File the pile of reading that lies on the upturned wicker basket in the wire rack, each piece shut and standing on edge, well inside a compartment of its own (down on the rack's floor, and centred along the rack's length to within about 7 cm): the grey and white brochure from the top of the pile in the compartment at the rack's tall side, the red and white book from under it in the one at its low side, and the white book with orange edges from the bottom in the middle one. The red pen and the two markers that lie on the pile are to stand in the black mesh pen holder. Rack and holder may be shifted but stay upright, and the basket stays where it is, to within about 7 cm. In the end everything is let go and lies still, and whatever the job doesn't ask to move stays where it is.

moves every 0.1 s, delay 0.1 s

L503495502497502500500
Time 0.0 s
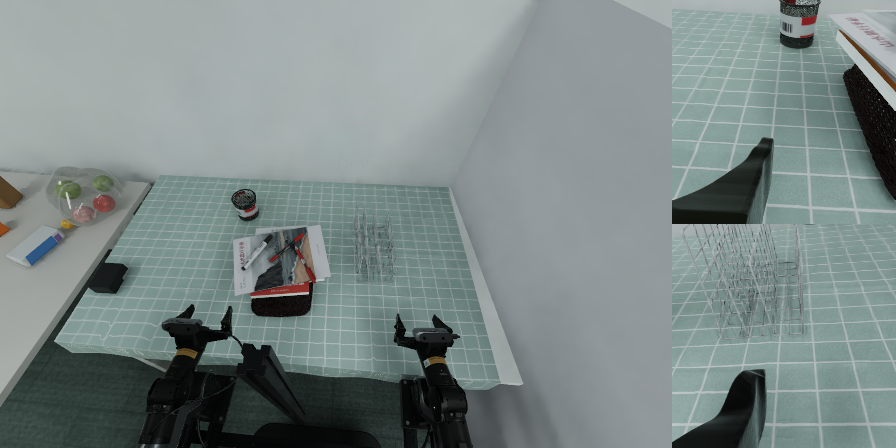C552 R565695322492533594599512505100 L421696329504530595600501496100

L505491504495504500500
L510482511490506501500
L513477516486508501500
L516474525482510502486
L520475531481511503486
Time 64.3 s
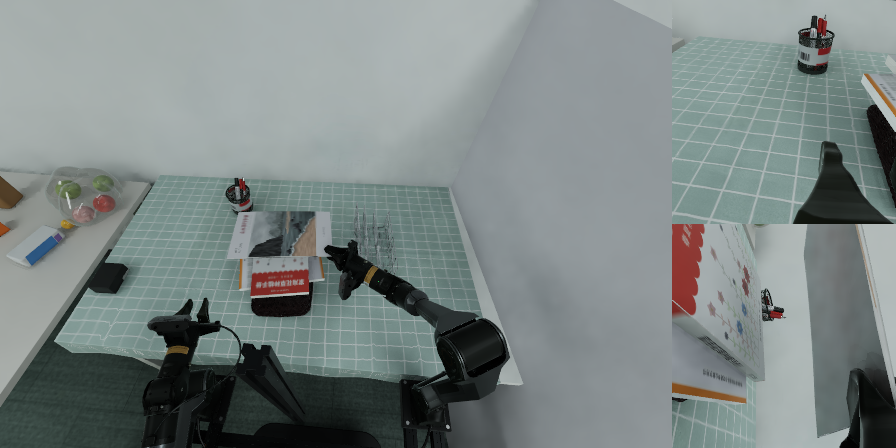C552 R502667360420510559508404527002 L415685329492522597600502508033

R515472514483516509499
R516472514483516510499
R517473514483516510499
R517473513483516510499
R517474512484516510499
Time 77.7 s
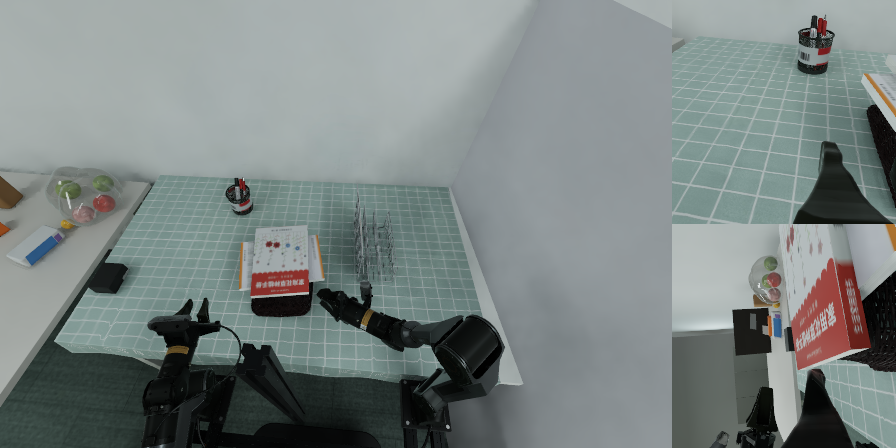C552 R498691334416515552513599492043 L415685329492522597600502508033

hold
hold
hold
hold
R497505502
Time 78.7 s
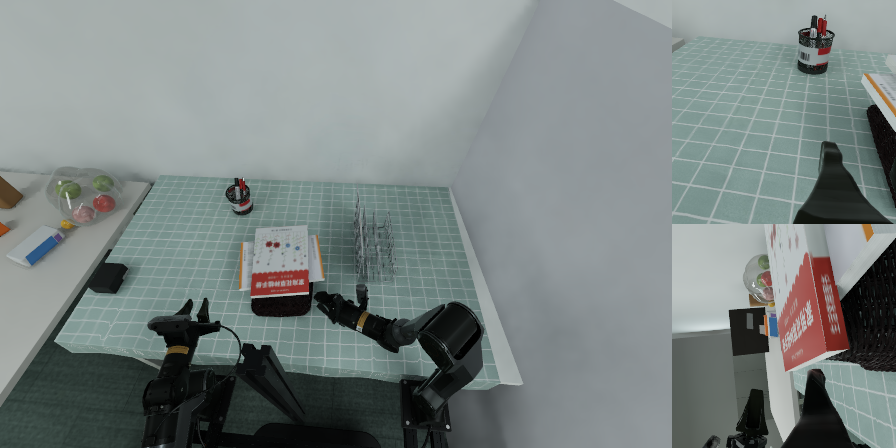C552 R495696334416516552512599489043 L415685329492522597600502508033

R478495514503500503500
R478494515504500503500
R477493514504500504500
R477493514503500504500
R477492513503500504500
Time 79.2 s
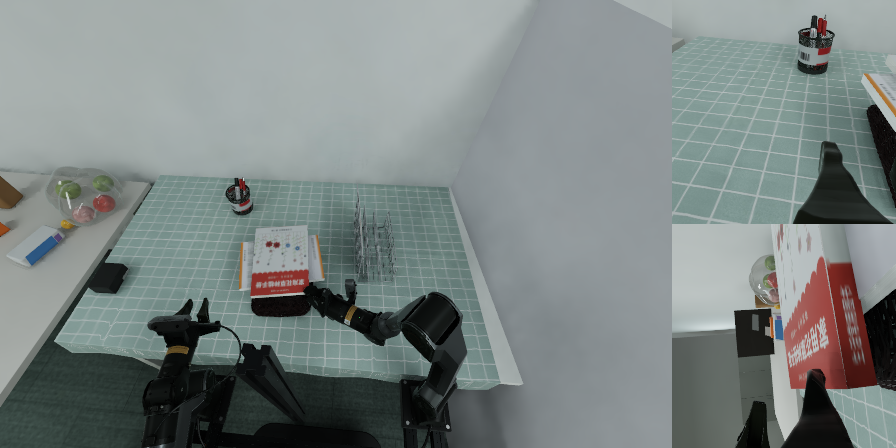C552 R487697340416512552510599492043 L415685329492522597600502508033

R479492513503500504500
R485493509503500503500
R488494508503500502500
R488494508503500502500
R490492508503500502494
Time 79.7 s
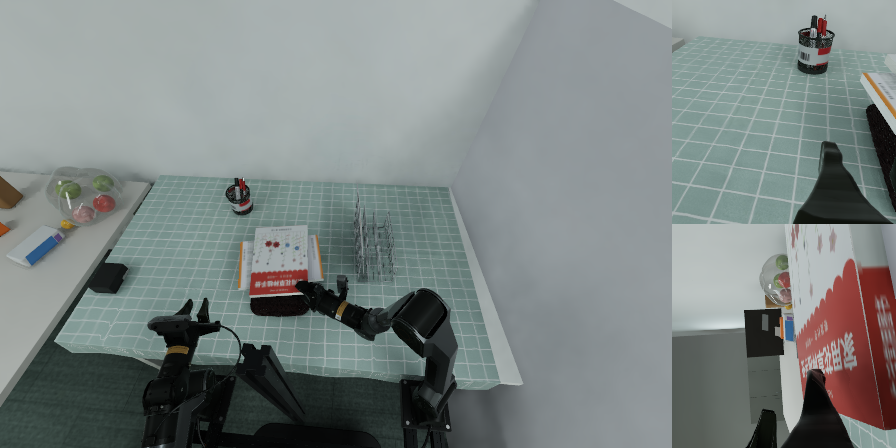C552 R481695343415508552506600494043 L415685329492522597600502508033

R493491504502500502494
R496488503502500502472
R497486502502500503475
R498484502502500503475
R498481502503500504484
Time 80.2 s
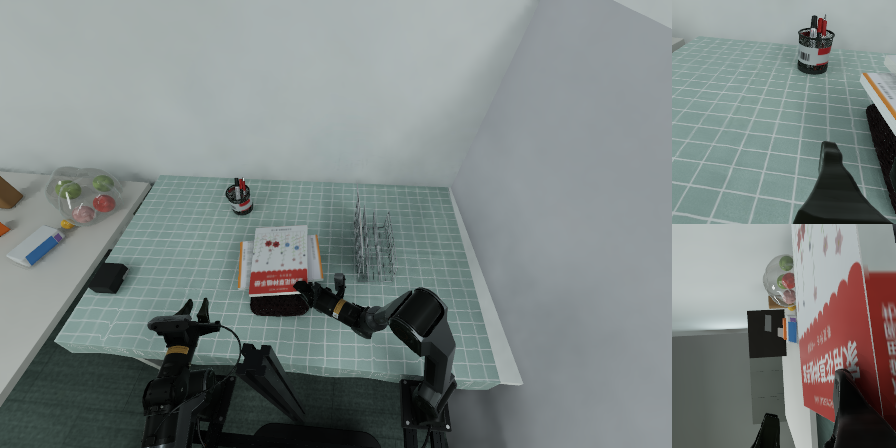C552 R480695344415507552505600495017 L415685329492522597600502508033

R498482502503500504485
R497483502503500503485
R497484502503500503490
R497485502503500503490
R497485502503500503490
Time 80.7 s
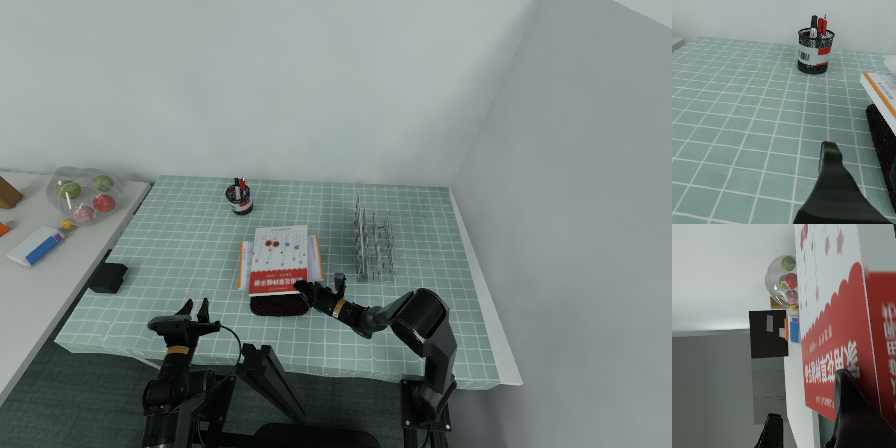C552 R480694344415507552504600495016 L415685329492522597600502508033

R498485502503500503490
R497487502503500503490
R498491502
R498493501
R499493501
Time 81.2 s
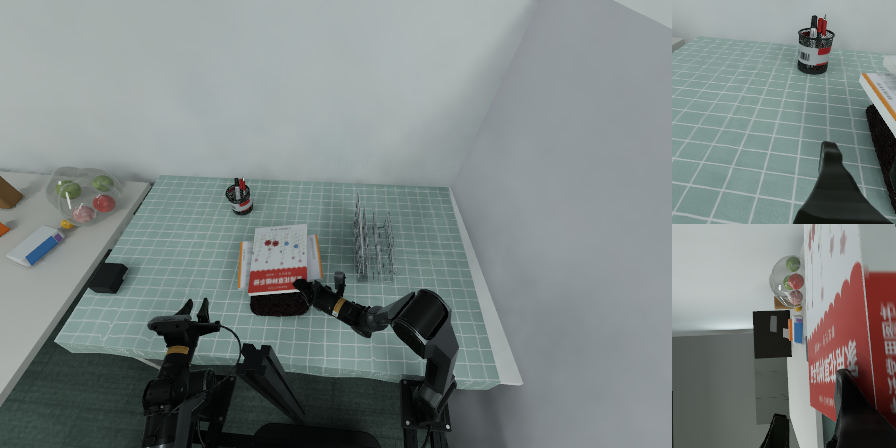C552 R480692344415505553503600496015 L415685329492522597600502508033

R499494501
R499495501
R499495501
R500496500
R500496500
R500496500
R500496500
R500496500
R500497500
R500497500
R500496500
R500497500
R499497499
R499490499
R499484500
R500472500502500503490
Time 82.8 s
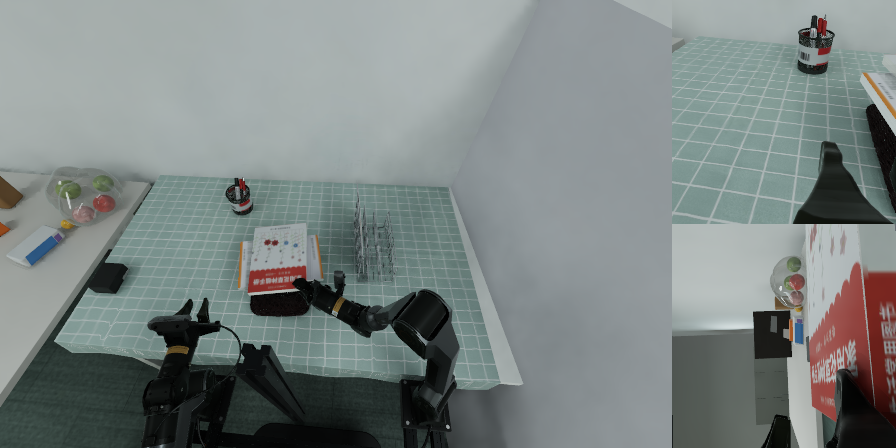C552 R479691344415505553504600496015 L415685329492522597600502508033

R500462500502500504490
R502455501504501500490
R504454503505503496490
R510459505507506489490
R515465506507508484490
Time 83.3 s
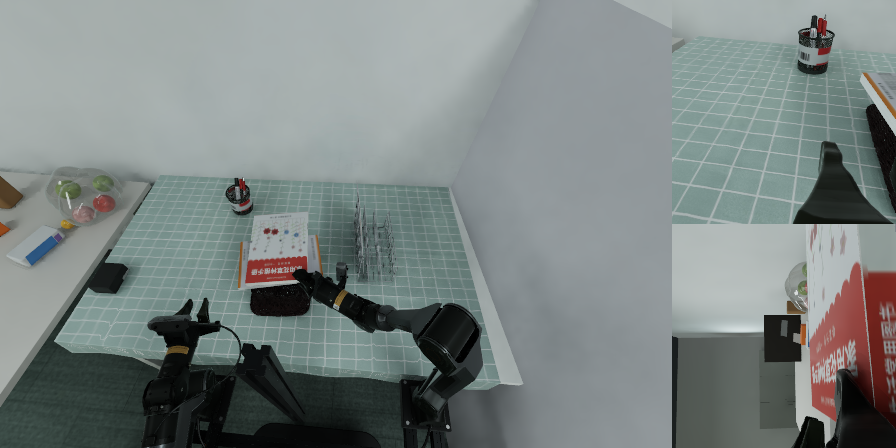C552 R481677345416503555504600500015 L415685329492522597600502508033

R523470509507510479490
R529472512506511477490
R535473513506510476490
R539472512505510476490
R544470513505510476490
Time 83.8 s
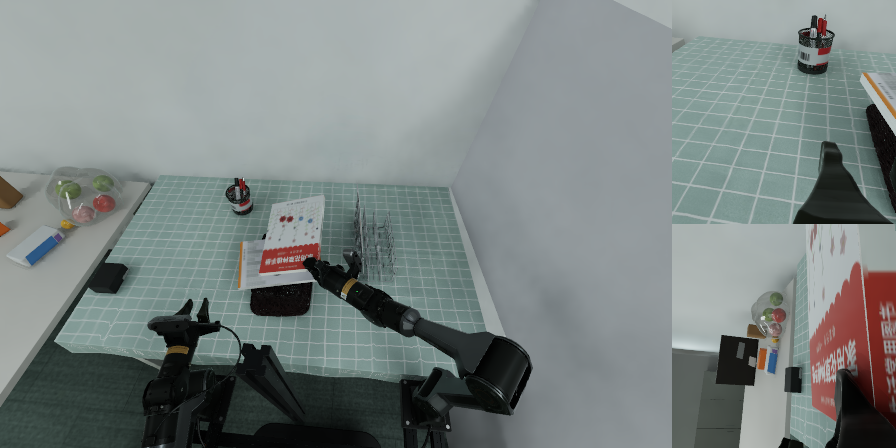C552 R491665347427520565531595506015 L415685329492522597600502508033

R547468512505509475490
R550465511505508475490
R552463510505507475490
R553461508505506475490
R554460506505505475490
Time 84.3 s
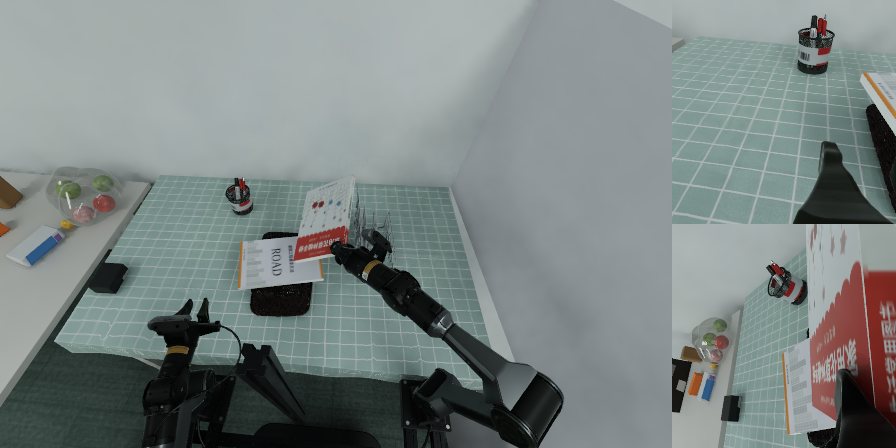C552 R509652352444538574561579506015 L415685329492522597600502508033

R555461505504505474490
R554463504504505474490
R551470504502504475490
R548476505501504475490
R535485504499503481490
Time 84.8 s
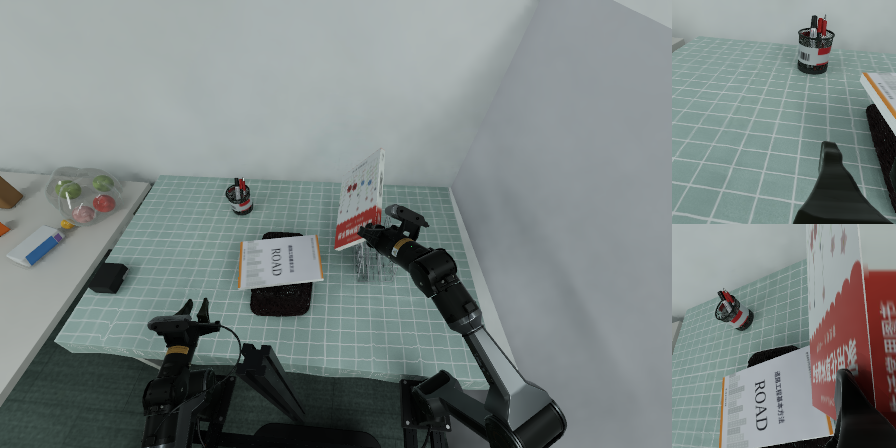C552 R530636354462549579584554506015 L415685329492522597600502508033

R532496508496502481490
R534504512494503479490
R537516517491502476490
R536524518489502476490
R531534517488501478490
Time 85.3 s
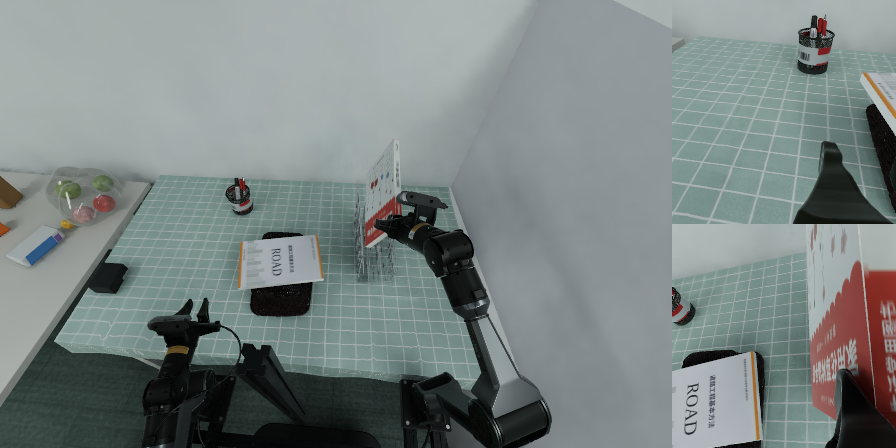C552 R542634358478560577595530504015 L415685329492522597600502508033

R525537515488501481490
R521534511489501485490
R517531507490501489490
R514528503491502492490
R511524501492503495490
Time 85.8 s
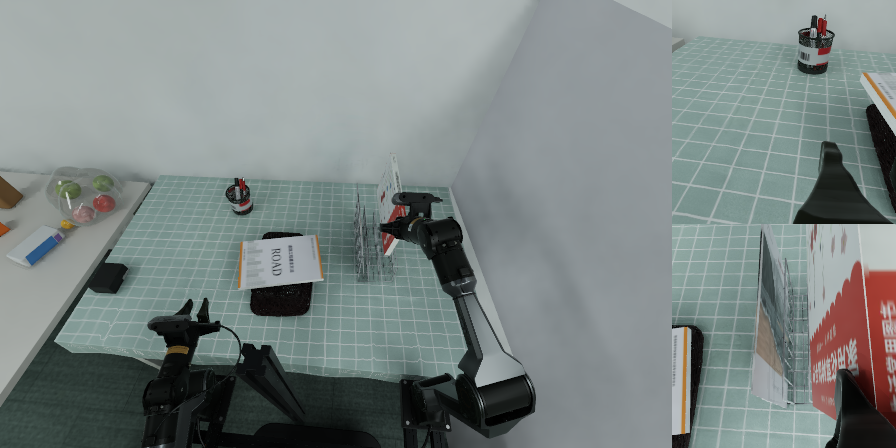C552 R549646364489572569599510505015 L415685329492522597600502508033

R510521501494503496490
R510517501495503496490
R509514501496503497490
R508512501497503498490
R508512500497503498490
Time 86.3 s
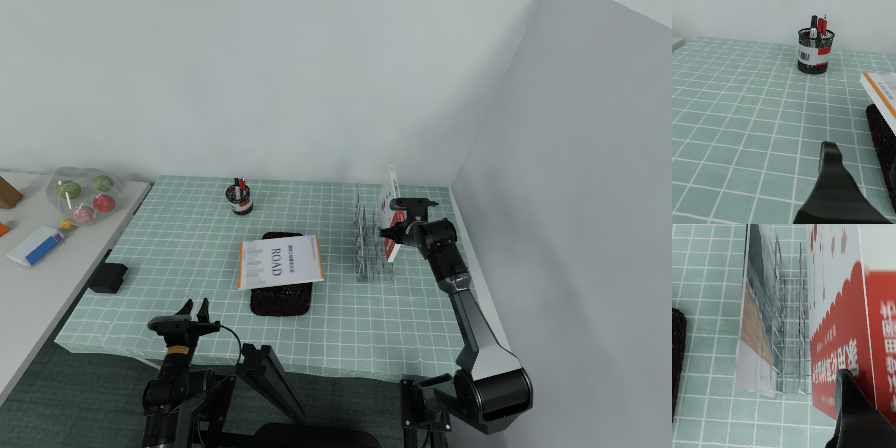C552 R550652364492576565600506505015 L415685329492522597600502508033

R508513500497503498490
R507512500497503498490
R507509500498503499490
R507505499498503499490
R507504499498503499490
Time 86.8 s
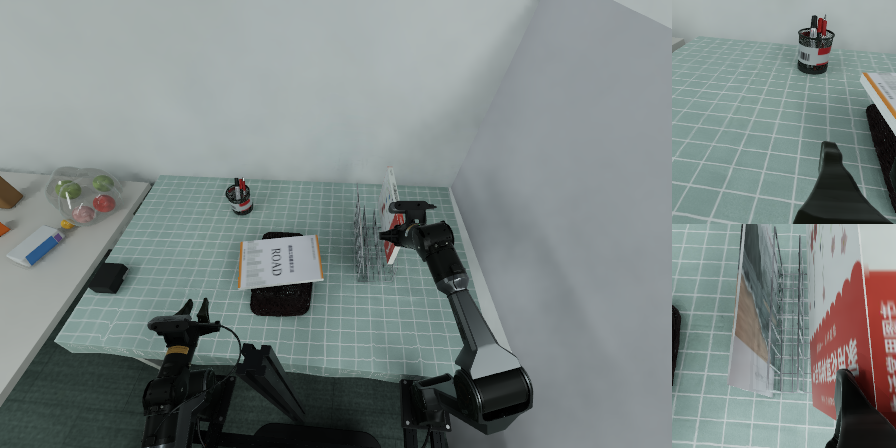C552 R551655365492576564600505506015 L415685329492522597600502508033

R507503498498504499490
R506503498498504499490
R506503498498503499490
R504503498498502500490
R502503498
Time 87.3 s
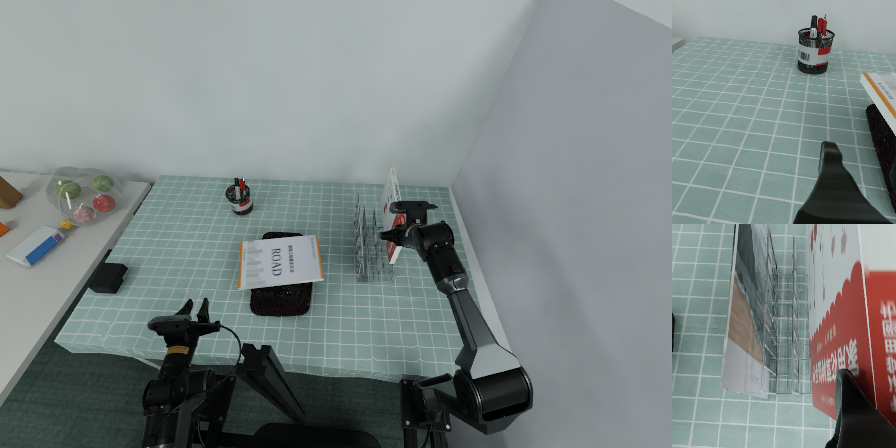C552 R552655365494576564600504504015 L415685329492522597600502508033

R501502498
R500502499
hold
hold
hold
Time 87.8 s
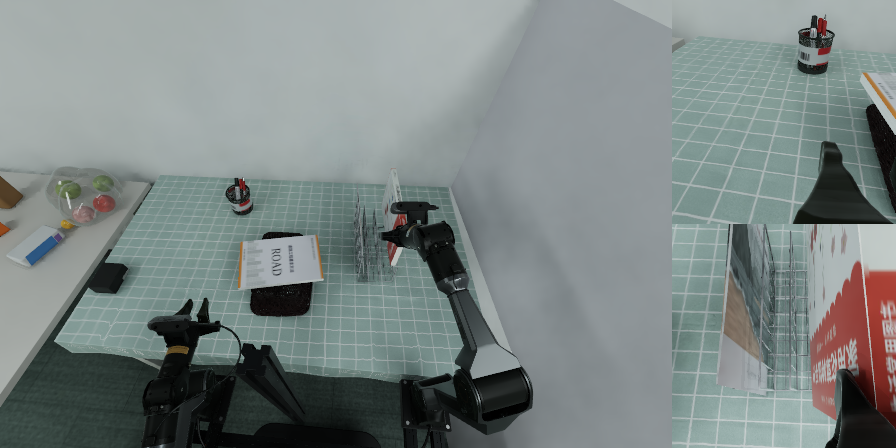C552 R553656364495577563600504503015 L415685329492522597600502508033

R499502499
R499504498
R498509497
R497511496
R497511498
R498509500503500501490
R498507502504499501490
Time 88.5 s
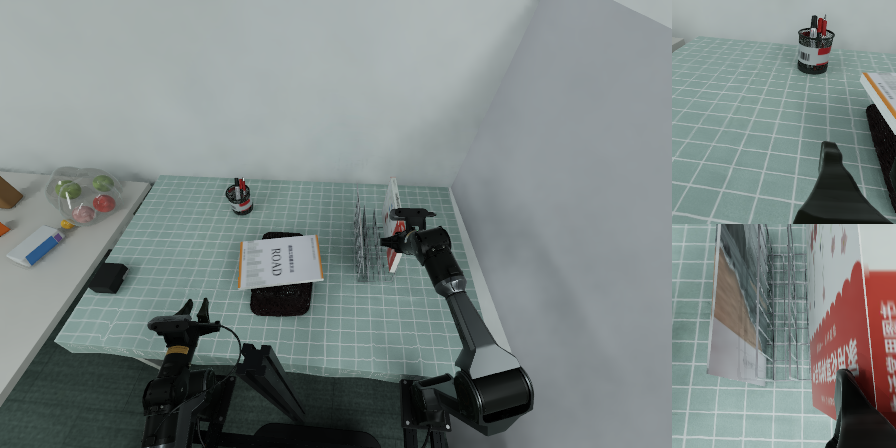C552 R553662363495579561600505502015 L415685329492522597600502508033

R498508502504499501490
R499509502504499501490
R499510502504499501490
R501513502503499502490
R502516503503500502490
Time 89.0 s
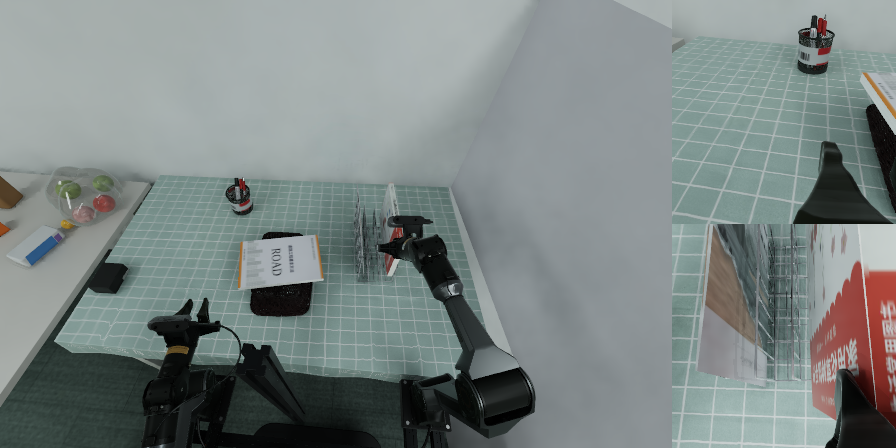C552 R553669363494579561600506502015 L415685329492522597600502508033

R503519503503500503490
R503520503503499504490
R503521504503498504490
R502521505503498504490
R500512504503498503490
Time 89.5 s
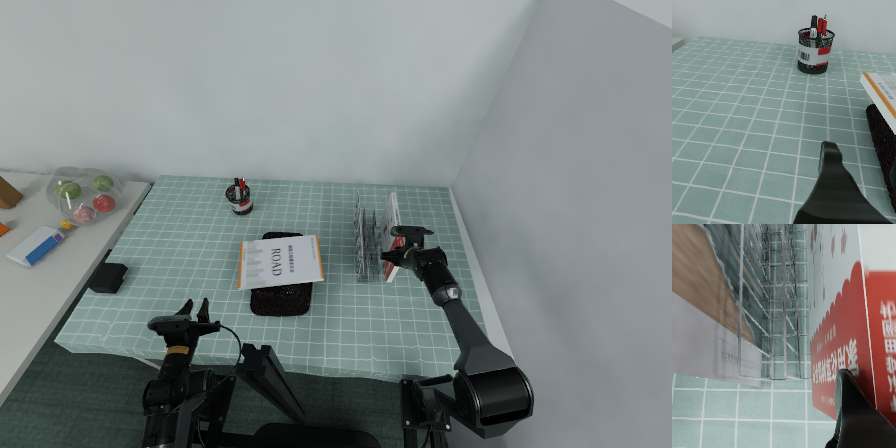C552 R555679362492579561600510501015 L415685329492522597600502508033

R500512505502498503490
R500512505502499503490
R500513505502499503490
R499509504
R500507503
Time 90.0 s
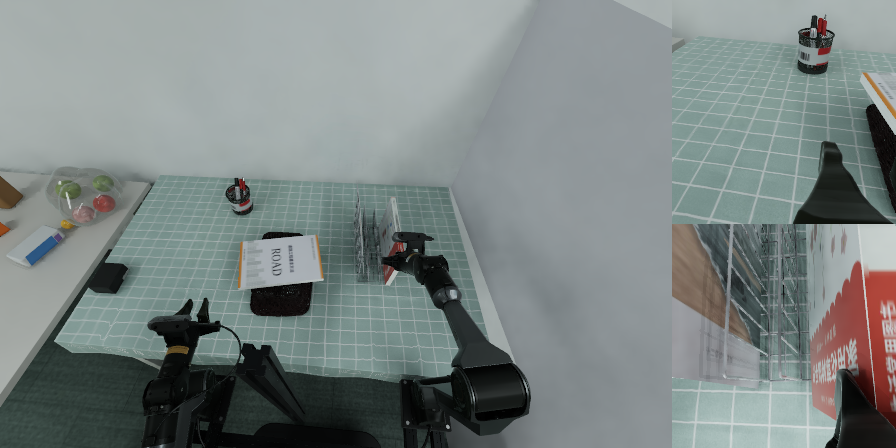C552 R556685363489578561599513501015 L415685329492522597600502508033

R500505503
R500506504503499501490
R500506504502499502490
R499505503
R499504503
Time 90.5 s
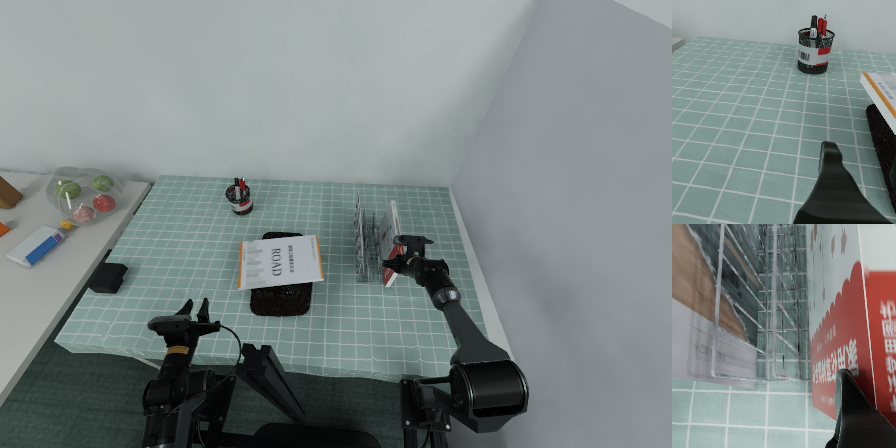C552 R557689363488578561599514502015 L415685329492522597600502508033

R499505503
R500503503
R499501503
R499500502
R499500502
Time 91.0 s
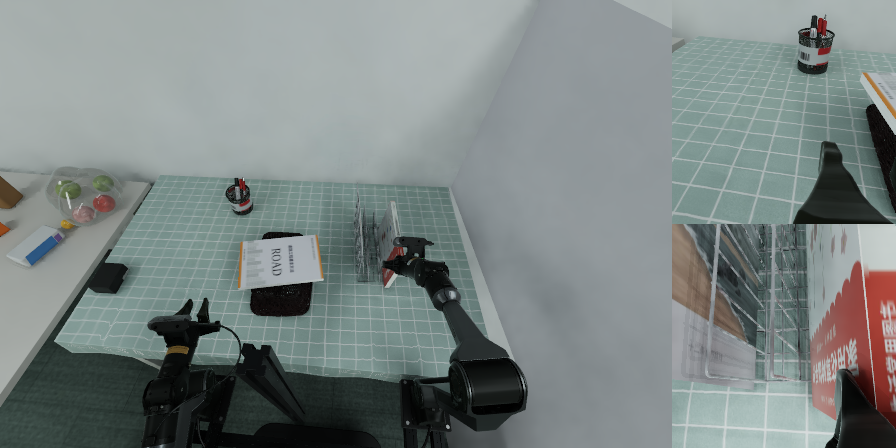C552 R557690363487578562599515502015 L415685329492522597600502508033

R499500502
R499500502
R499499501
hold
R499499501501500501520
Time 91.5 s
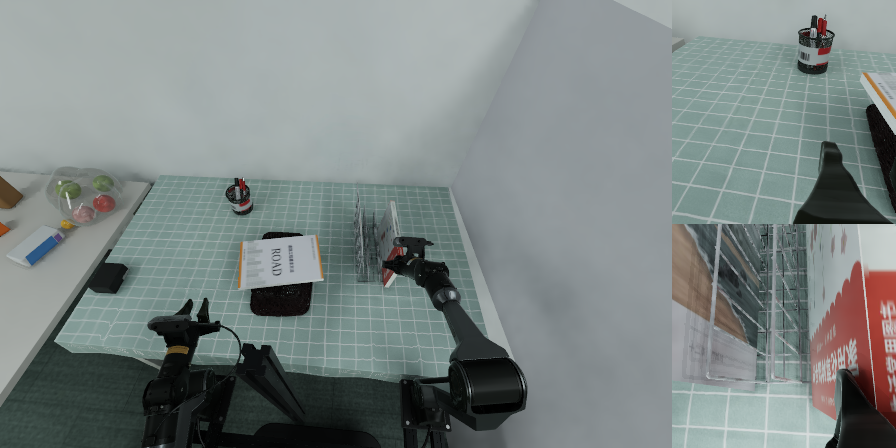C552 R557691363487577562599515503015 L415685329492522597600502508033

R500499501501500501520
R500501499500500500515
R499513490494500500500
R499516488492499499500
R499515488492499499500
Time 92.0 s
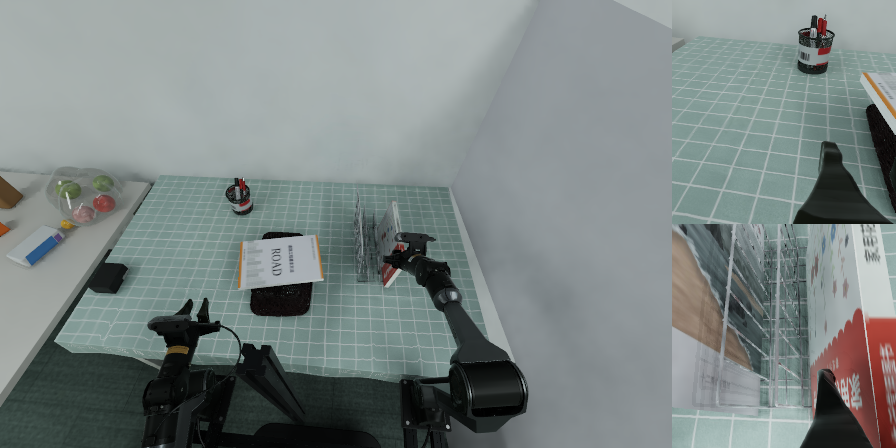C552 R557686367487572568599516503034 L415685329492522597600502508033

R499514490494499499500
R500510494496500500500
R500506497
R499502499
R499502500
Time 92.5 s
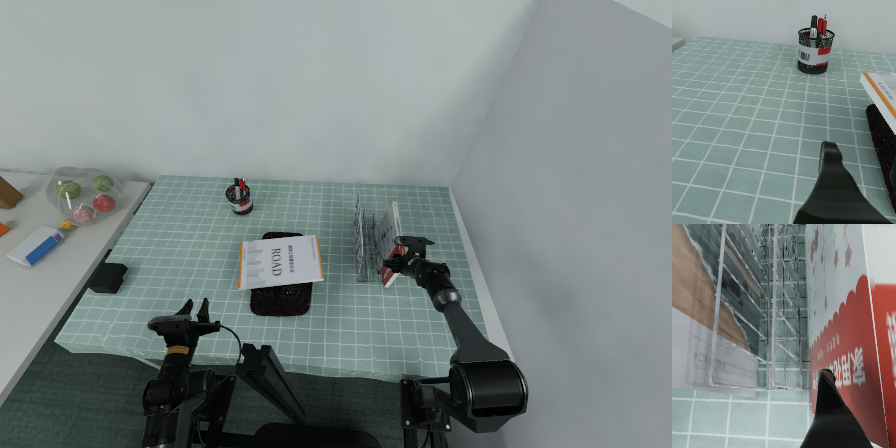C552 R557689364487575564599516502034 L415685329492522597600502508033

hold
hold
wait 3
R501494496
R502489492
R503479484500499499500
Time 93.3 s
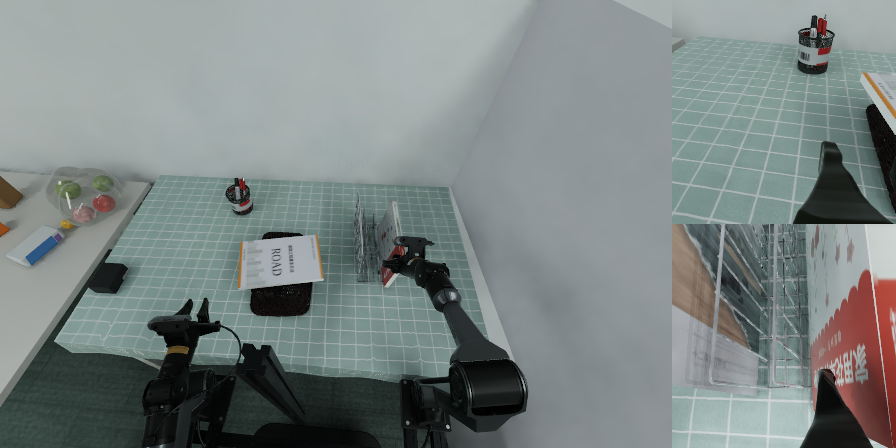C552 R557689363486576564599516502034 L415685329492522597600502508033

R504471478
R505468478505497497500
R505467480508495495500
R501473485512491491500
R499481487513488488500
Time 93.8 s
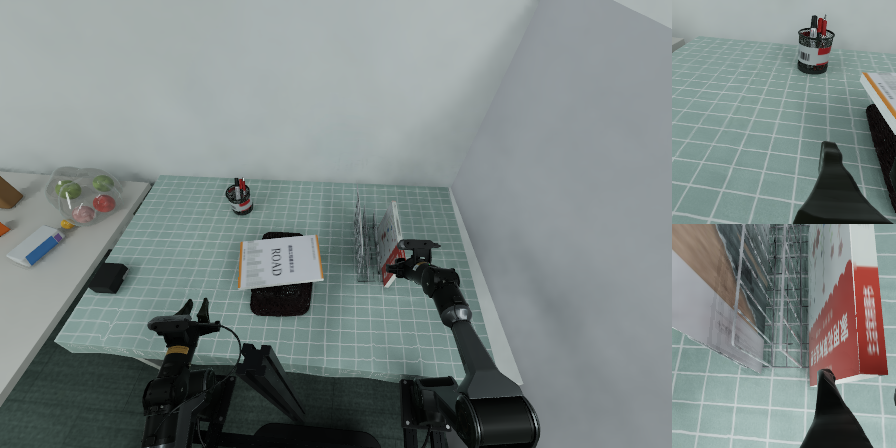C552 R557680356486574566599513507034 L415685329492522597600502508033

R494488491515485487500
R490489495517484487500
R485490499518483487500
R483491500518482487500
R481492501518482488500
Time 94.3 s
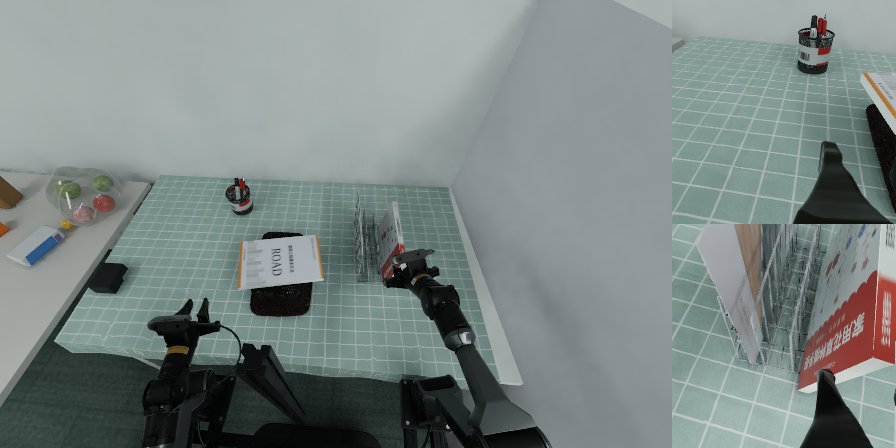C552 R553678352483564575595491530034 L415685329492522597600502508033

R479492502518482488500
R478493502519482488506
R477493502519482488506
R476494501519482488505
R476494501519482489500
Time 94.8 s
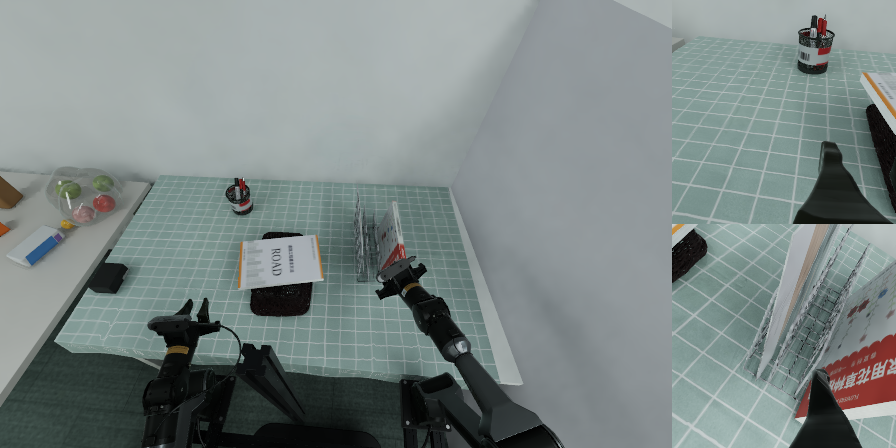C552 R545679351474553580583470547039 L415685329492522597600502508033

R476496501519482488500
R475498501518483488500
R475499499518483488500
R475498499518483488500
R477498498518484489505
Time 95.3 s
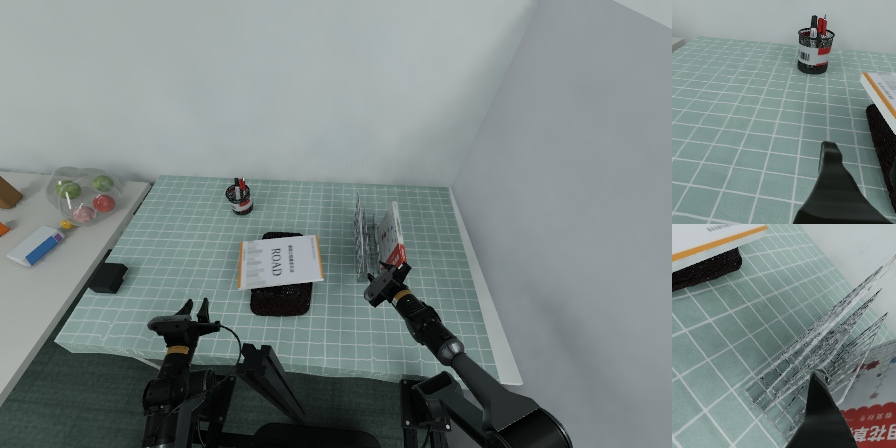C552 R535680351461542582562446557041 L415685329492522597600502508033

R477498498518485489505
R477498496518484488500
R477498495519484488500
R477498494519484489500
R476499493519484489500
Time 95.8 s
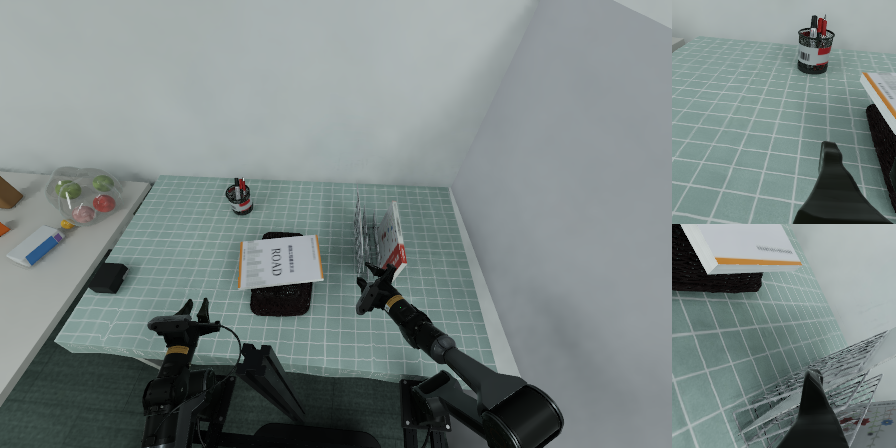C552 R526682349449532580538425555045 L415685329492522597600502508033

R476499493519484489500
R477499493519484489500
R477499492519483489500
R477500491518483490500
R476500490518483490500
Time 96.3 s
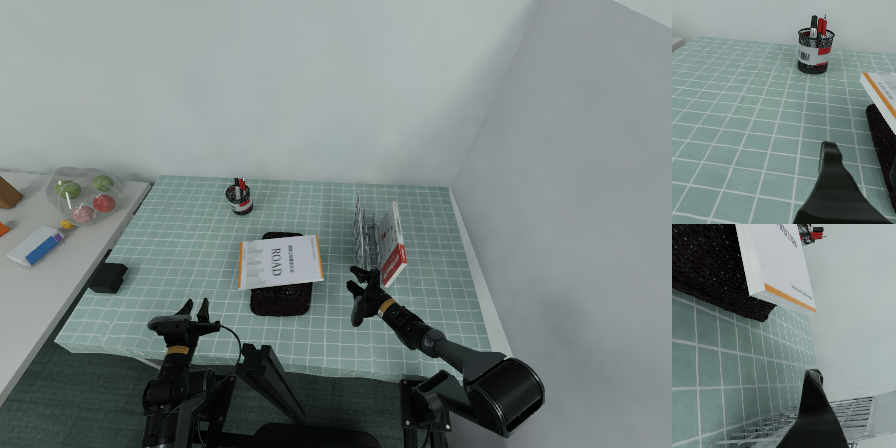C552 R516685346435525571509409540045 L415685329492522597600502508033

R478501491517485491500
R484499493514489494500
R487499494512491496500
R488498495510492497500
R489499495509493497500
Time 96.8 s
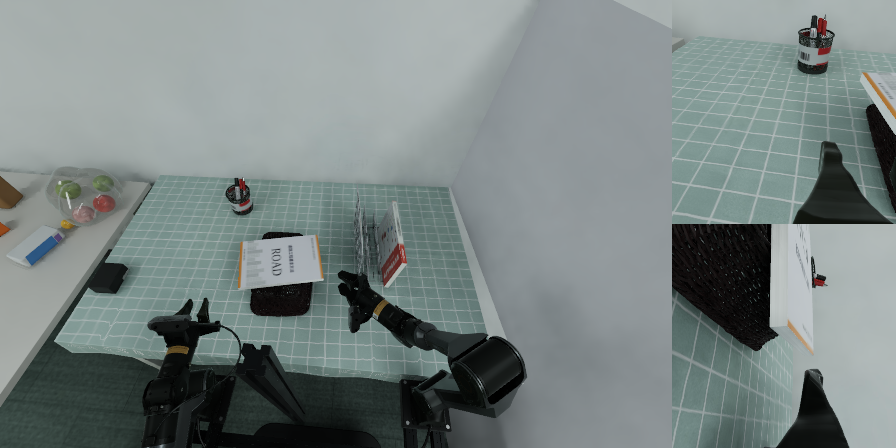C552 R510687344427521565494403526045 L415685329492522597600502508033

R490499495509493497500
R492497497507495498500
R492497497507495499500
R491497497507495499500
R491496498507495500500
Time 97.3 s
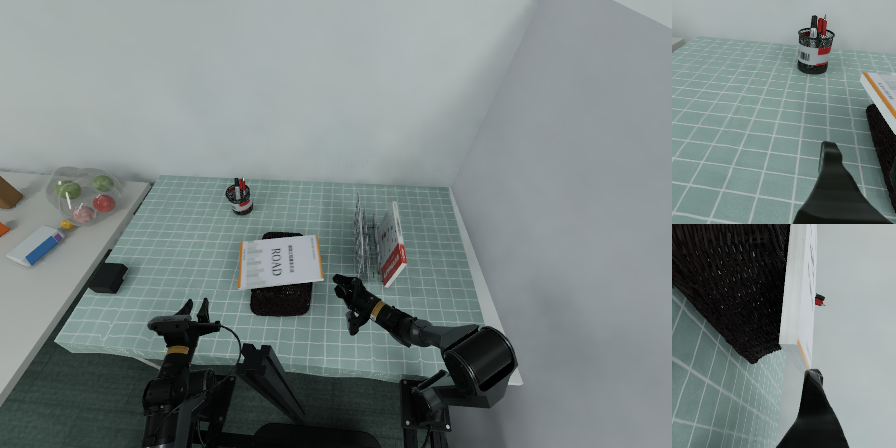C552 R507689342423521560487402517045 L415685329492522597600502508033

R494494499506497500500
R496493500504498501500
R497493501503499502500
R498493501502499502500
R498493502502499502500
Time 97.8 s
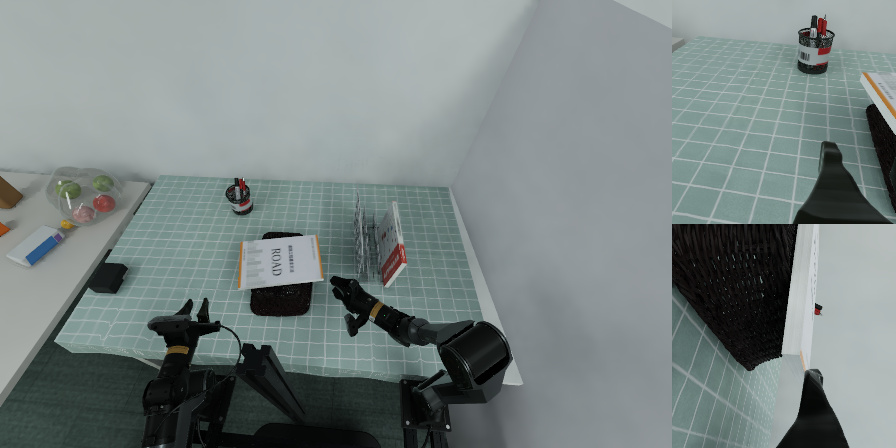C552 R506689341421520558485402514045 L415685329492522597600502508033

R498494502
R499495501
R500497501
hold
hold
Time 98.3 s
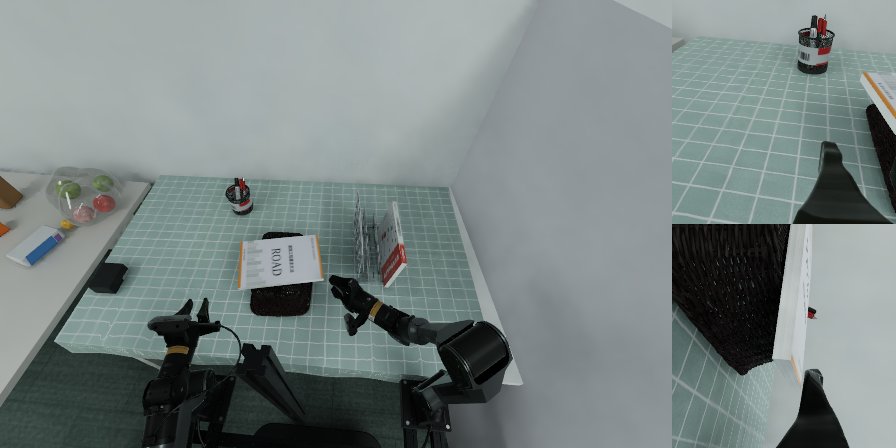C552 R505688341420518558486402512045 L415685329492522597600502508033

R498505502
R495512504499501499500
R491523505498501498500
R489530507498502496500
R488529508499502496500
R488524510500502497500
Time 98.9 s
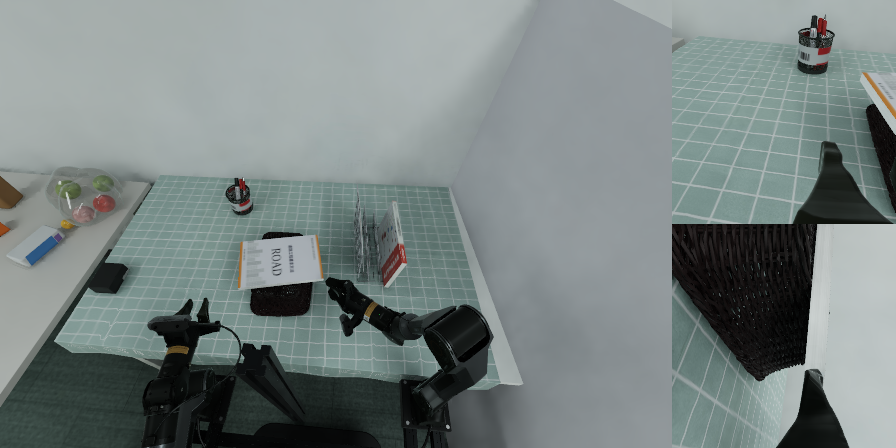C552 R502695343421522557484402515045 L415685329492522597600502508033

R485514512
R483506514502501501500
R481501515503501502500
R481500515503501502500
R481499515503501502500
